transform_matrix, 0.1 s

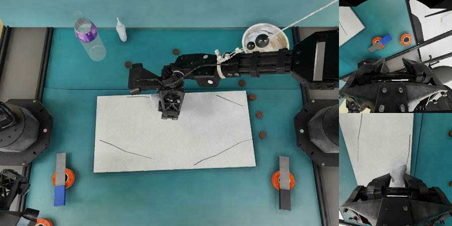R 87 25 43, -10 23 -97, 100 2 -10, 36. L -200 373 143, 0 1 -100, -90 43 1, 61. Camera -172 3 792, 29 1 -96, 0 -100 -1
right matrix: 0.002 0.995 -0.098 0.087 0.974 0.020 0.225 0.025 0.226 -0.096 -0.969 0.043; gripper: 0.036
left matrix: -0.426 -0.905 -0.004 -0.200 -0.905 0.426 0.006 0.373 -0.004 0.006 -1.000 0.143; gripper: 0.061

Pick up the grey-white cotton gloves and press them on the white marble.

right matrix: -0.007 0.997 -0.075 0.062 0.959 0.028 0.281 0.060 0.283 -0.071 -0.957 0.068; gripper: 0.000
left matrix: -0.426 -0.905 -0.004 -0.200 -0.905 0.426 0.005 0.373 -0.003 0.006 -1.000 0.143
